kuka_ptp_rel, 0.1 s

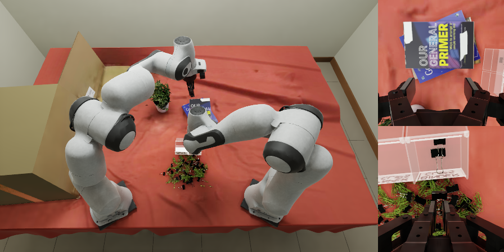R joints 3 4 -10 -147 17 143 0, 243 -36 108, -20 2 -98, -15 -99 1, 8. L joints 13 17 10 -98 -11 119 13, 526 -26 301, 1 -14 -99, -100 -3 0, 60. Camera -186 8 1181, 48 -1 -88, -2 -100 1

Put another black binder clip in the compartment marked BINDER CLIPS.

R: PTP_REL {A1 -0.66, A2 1.23, A3 -0.08, A4 0.93, A5 0.40, A6 -0.44, A7 -1.73}
R: GRIP(0.3)
L: GRIP(60.0)
